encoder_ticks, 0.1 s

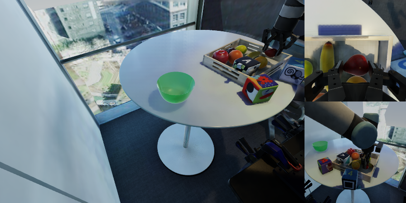R joints -220 -70 104 -124 -90 43, 525 -260 70, -1 0 -100, -99 -12 1, 47. Camera 150 525 463, 66 -24 -72, -42 -90 -9
-450,1252,3229,642,1023,2541,47

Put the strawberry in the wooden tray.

-450,1265,3238,620,1023,2541,8
